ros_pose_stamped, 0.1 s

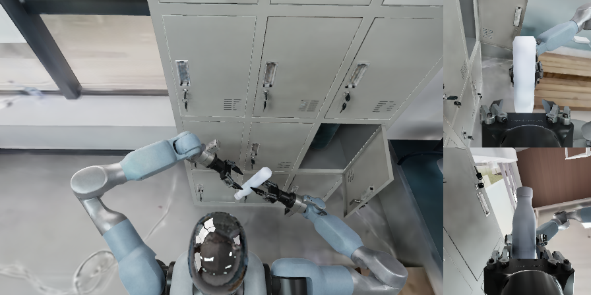R 390 -136 786, 25 91 33, -95 16 26, 47. L 399 -89 792, -17 -73 -67, -98 6 19, 78. Camera -101 -7 1778, 56 1 -83, 2 -100 0
right_pose: {position: {x: 0.3901, y: -0.1362, z: 0.7860}, orientation: {x: -0.282, y: 0.503, z: 0.582, w: 0.573}}
right_gripper: {position: 0.0471}
left_pose: {position: {x: 0.3985, y: -0.0886, z: 0.7923}, orientation: {x: 0.653, y: -0.637, z: 0.212, w: 0.349}}
left_gripper: {position: 0.0781}

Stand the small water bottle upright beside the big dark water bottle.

right_pose: {position: {x: 0.3899, y: -0.1362, z: 0.7860}, orientation: {x: -0.283, y: 0.503, z: 0.582, w: 0.573}}
right_gripper: {position: 0.0031}
left_pose: {position: {x: 0.4002, y: -0.0854, z: 0.8001}, orientation: {x: 0.642, y: -0.643, z: 0.231, w: 0.348}}
left_gripper: {position: 0.0784}
